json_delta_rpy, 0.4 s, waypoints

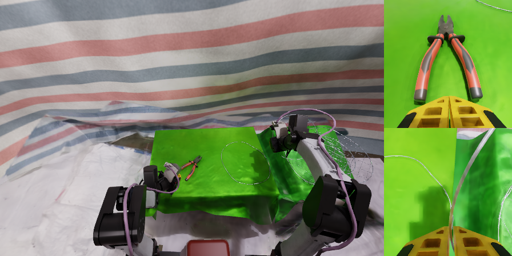R 455 -303 144, 58 2 -82, 17 -98 10, 3. L 338 158 22, 66 -56 -50, -65 -76 1, 0. Camera -54 67 790, 68 3 -73, 4 -100 -1

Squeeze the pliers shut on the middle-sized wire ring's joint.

{"right": {"position": {"x": -23.7, "y": -53.7, "z": -23.7}, "rotation": {"roll": -5.7, "pitch": 11.5, "yaw": 5.2}, "grip": 0.00}, "left": {"rotation": {"roll": 0.1, "pitch": 0.1, "yaw": 0.1}}}
